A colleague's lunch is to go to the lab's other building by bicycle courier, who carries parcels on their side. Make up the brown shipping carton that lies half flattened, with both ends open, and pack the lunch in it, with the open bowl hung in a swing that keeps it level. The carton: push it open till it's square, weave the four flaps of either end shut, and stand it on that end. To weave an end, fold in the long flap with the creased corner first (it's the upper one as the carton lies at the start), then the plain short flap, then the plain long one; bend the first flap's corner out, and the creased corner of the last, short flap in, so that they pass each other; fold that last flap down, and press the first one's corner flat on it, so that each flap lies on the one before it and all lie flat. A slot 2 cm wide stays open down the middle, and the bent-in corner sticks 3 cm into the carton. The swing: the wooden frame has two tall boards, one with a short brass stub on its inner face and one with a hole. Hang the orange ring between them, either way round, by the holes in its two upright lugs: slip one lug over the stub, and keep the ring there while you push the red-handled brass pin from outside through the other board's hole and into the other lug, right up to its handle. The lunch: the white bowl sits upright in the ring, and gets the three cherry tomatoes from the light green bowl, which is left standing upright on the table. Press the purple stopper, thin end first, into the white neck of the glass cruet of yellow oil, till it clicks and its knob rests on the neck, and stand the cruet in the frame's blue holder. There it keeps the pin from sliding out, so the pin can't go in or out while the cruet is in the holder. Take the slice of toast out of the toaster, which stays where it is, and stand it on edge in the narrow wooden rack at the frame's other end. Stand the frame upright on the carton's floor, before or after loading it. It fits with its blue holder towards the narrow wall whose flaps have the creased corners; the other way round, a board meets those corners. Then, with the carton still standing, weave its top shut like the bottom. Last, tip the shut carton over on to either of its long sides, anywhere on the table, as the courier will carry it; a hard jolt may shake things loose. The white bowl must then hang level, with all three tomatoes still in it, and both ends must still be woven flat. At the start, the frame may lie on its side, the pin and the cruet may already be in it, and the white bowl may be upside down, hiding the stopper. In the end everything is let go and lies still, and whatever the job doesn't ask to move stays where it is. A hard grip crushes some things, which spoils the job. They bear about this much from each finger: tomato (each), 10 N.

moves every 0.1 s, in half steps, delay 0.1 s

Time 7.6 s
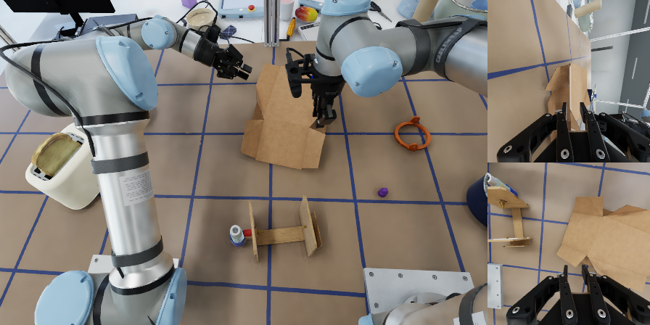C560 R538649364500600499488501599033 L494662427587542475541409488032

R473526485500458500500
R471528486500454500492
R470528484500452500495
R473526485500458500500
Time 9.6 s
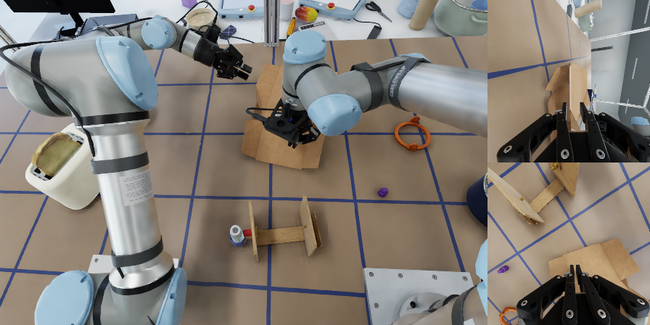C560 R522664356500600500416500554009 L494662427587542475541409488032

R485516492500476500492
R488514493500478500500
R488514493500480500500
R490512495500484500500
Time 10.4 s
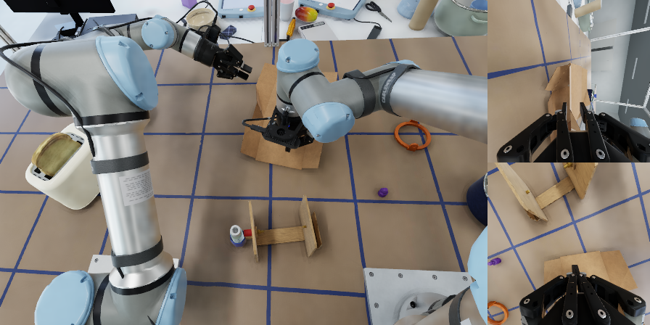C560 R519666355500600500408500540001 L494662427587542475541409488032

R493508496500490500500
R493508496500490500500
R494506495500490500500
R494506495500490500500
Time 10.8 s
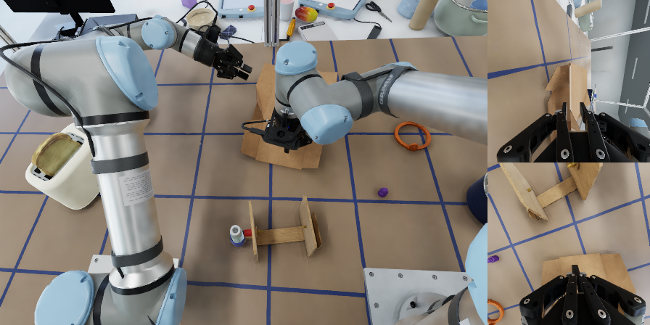C560 R518667354500600500407500536001 L494662427587542475541409488032

R494506495500490500500
R494506495500490500500
R493508498500490500500
R493508498500490500500
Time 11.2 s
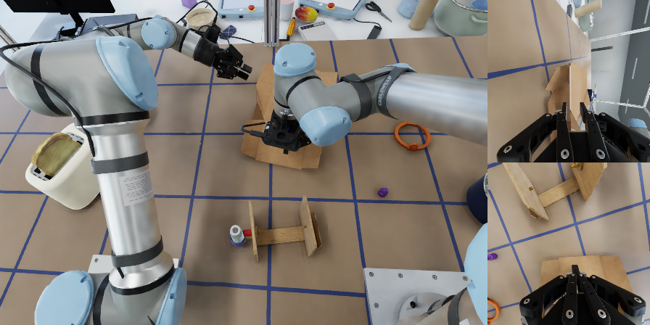C560 R518668354500600500405500532001 L494662427587542475541409488032

R493508498500490500500
R495506497500492500500
R497504497
R497504497
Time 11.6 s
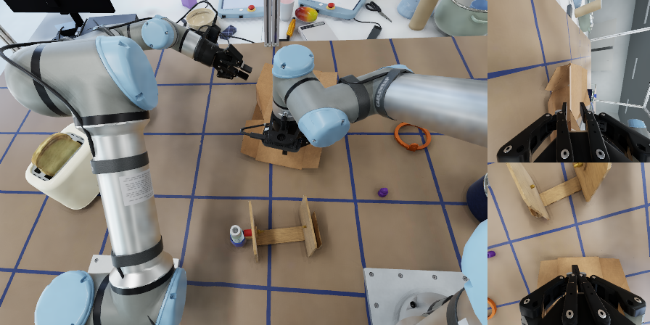C560 R517668354500600500404500529001 L494662427587542475541409488032

hold
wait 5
R500512500 L510504497
R500524500 L519510494
R500534500 L529514491
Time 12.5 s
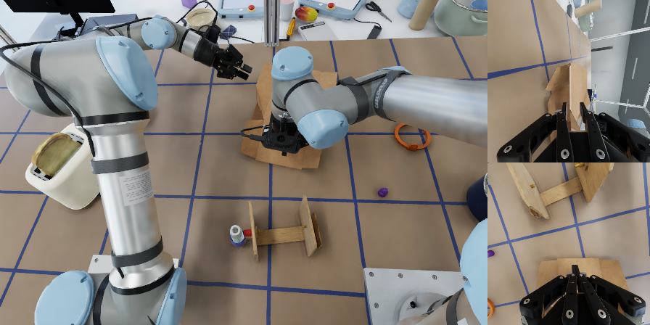C560 R517669353500600500404500528001 L494662427587542475541409488032

R500542500 L534520490
R500546500 L538522489
R499544498 L534522490
R499544498 L534520488
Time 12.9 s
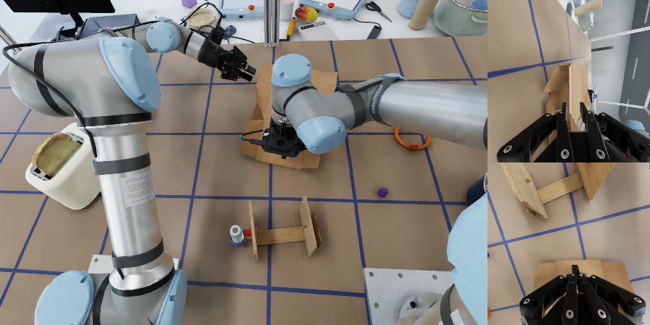C560 R517674353500600500404500528001 L498663426587542475541409488032

R499542498 L532520488
R499542498 L530518489
R500540500 L526516490
R500536500 L525516493
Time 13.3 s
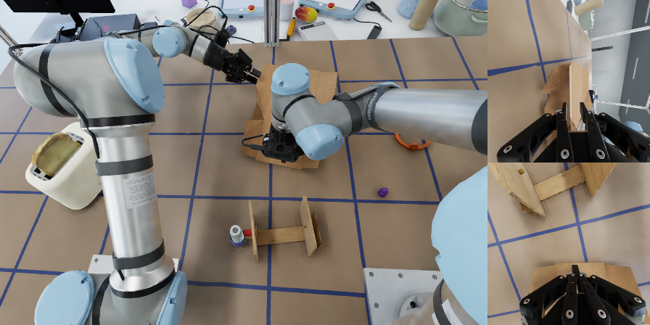C560 R517680353500600500404500528001 L502665424587542475541409488032

R500534500 L523514493
R500530500 L521514494
R500528500 L519512492
R500522500 L515512494
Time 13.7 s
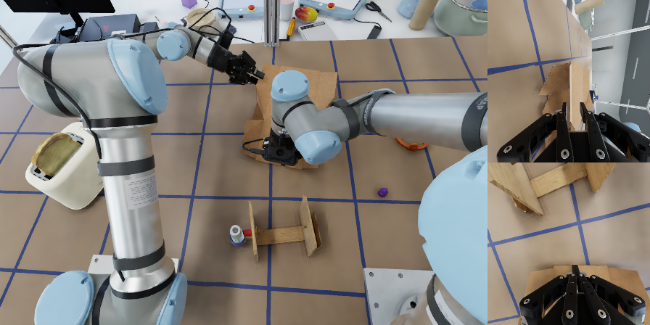C560 R517684353500600500404500528001 L504667424587542475541409488032

R500518500 L515510494
R501516502 L515510494
R501514502 L515510494
R501512502 L515510494
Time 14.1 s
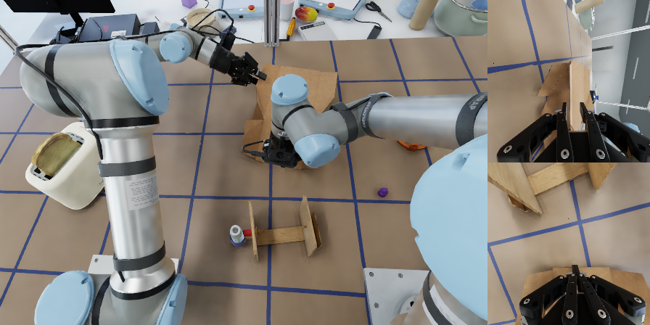C560 R517686353500600500404500528001 L506667423587542475541409488032

R501510504 L515510494
R501510504 L513510494
R501508504 L513510494
R501508504 L511510497
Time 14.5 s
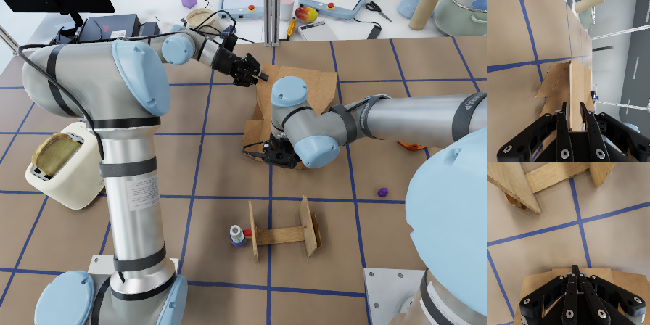C560 R517687353500600500404500528001 L507668423587542475541409488032

R501506504 L511508497
R501506502 L510508497
R502506501 L509508495
R502506501 L509508495
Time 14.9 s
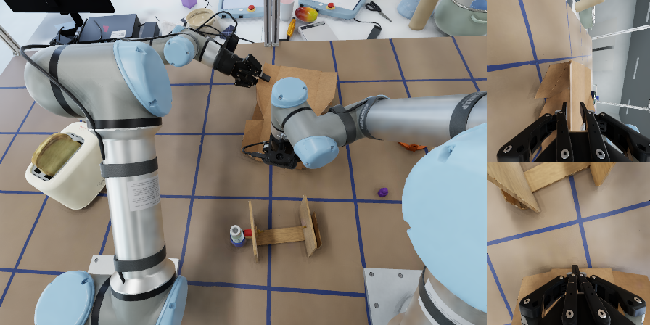C560 R517688353500600500404500528001 L509669423587542475541409488032

R502506501 L509508495
R501506504 L509506495
R501504504 L509506495
R501504504 L507506496
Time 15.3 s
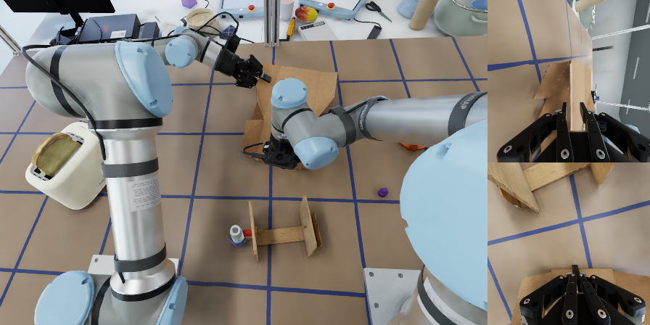C560 R517689353500600500404500528001 L510669422587542475541409488032

R501504504 L507508496
R501504504 L507508496
R501504504 L507506496
L505506496498500499468
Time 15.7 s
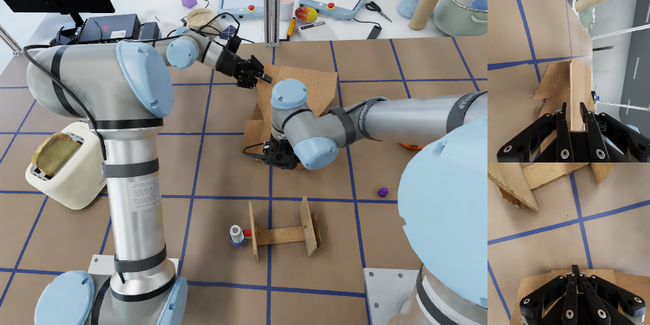C560 R517689354500600500404500528001 L510670422587542475541409488032

L503504497498500499469
L501504498498500501468
L502504499
L502502499498500501476
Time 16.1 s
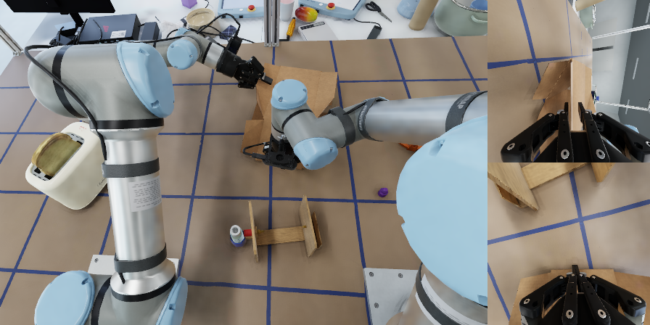C560 R517690354500600500404500528001 L511670422587542474540409488010

L502502499500500500491
hold
hold
hold
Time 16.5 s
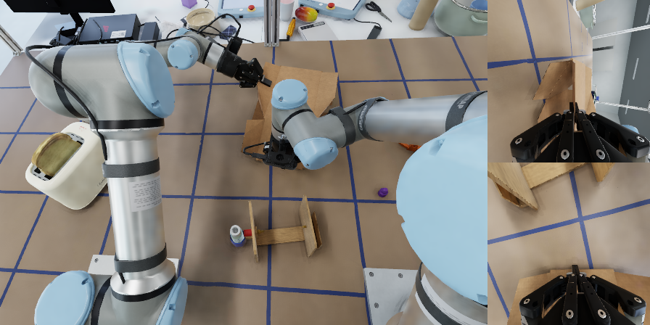C560 R517690354500600500404500528001 L511670422587542474540409488004

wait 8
R501498502 L497488497
L495478491
R501498504 L495474489
R501496504 L493470483
R503494503 L492470479
